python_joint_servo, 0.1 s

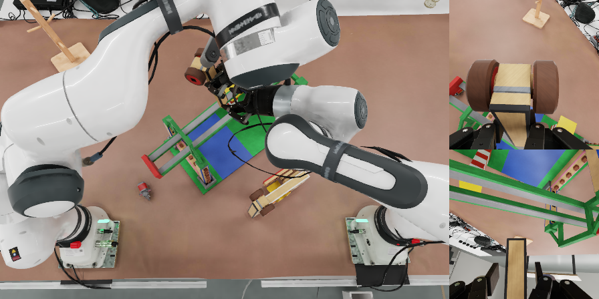R joints 6 -27 59 -138 83 170 109, 311 5 383, 41 69 -59, -90 42 -13, 50. L joints -68 26 -4 -61 32 63 -132, 325 49 455, 31 51 -80, 92 -38 12, 32. Camera -87 15 1036, 35 1 -94, -1 -100 -1
right.servo_j([0.105, -0.467, 1.030, -2.405, 1.448, 2.975, 1.906])
right.gripper.move(0.050)
left.servo_j([-1.191, 0.447, -0.066, -1.070, 0.558, 1.108, -2.311])
left.gripper.move(0.032)

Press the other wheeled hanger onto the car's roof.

right.servo_j([0.078, -0.357, 1.068, -2.339, 1.508, 3.038, 1.807])
right.gripper.move(0.051)
left.gripper.move(0.000)
